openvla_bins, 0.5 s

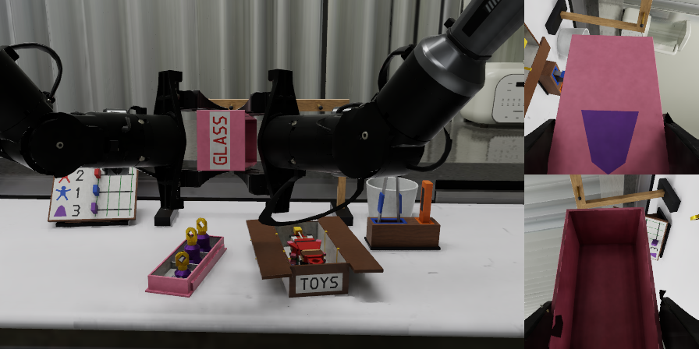R -21 -41 595, -58 -7 81, -2 100 7, 65. L -56 -42 606, 68 -5 73, 0 -100 -6, 65. Camera 323, 0 -97 -25

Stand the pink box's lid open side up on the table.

128 128 128 128 128 128 155 128 128 128 128 128 128 225
